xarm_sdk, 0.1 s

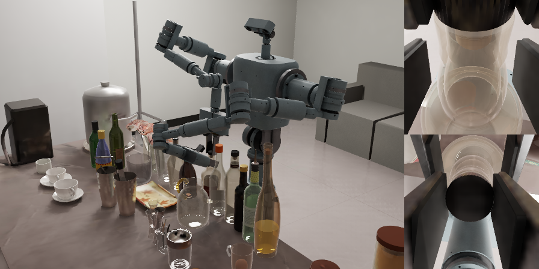R 310 34 235, 10 2 -99, 14 -99 0, 27. L 313 33 185, -87 -12 -48, -13 99 0, 52. Camera 1333 1480 958, -52 -78 -34, -83 56 0
right.set_servo_cartesian([309.6, 33.6, 235.2, -179.8, -5.7, 8.0])
right.set_gripper_position(259)
left.set_servo_cartesian([312.6, 33.5, 185.0, -179.6, -61.5, -172.7])
left.set_gripper_position(499)

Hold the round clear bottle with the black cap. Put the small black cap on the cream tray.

right.set_servo_cartesian([309.0, 33.9, 244.7, -179.4, -5.7, 7.9])
right.set_gripper_position(122)
left.set_servo_cartesian([312.2, 35.1, 186.1, -180.3, -61.5, -172.2])
left.set_gripper_position(197)
